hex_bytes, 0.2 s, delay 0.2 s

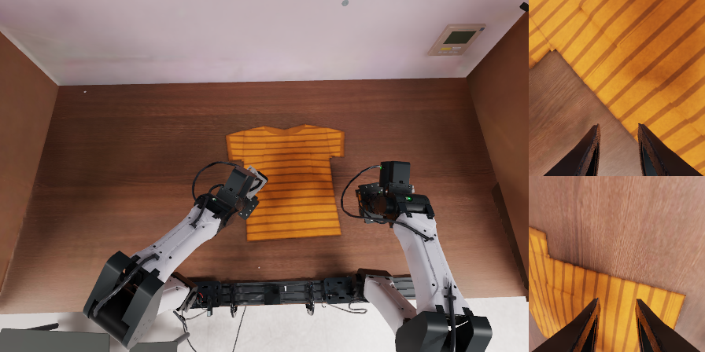R 288 786 223, -6 95 32, 16 33 -93, 31. L -48 821 250, 21 88 43, 78 11 -61, 32. Camera 901, 1 93 36, 100 -1 0

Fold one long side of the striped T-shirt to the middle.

8D772C8388077F67A1A868C979896B8E88135A8A76
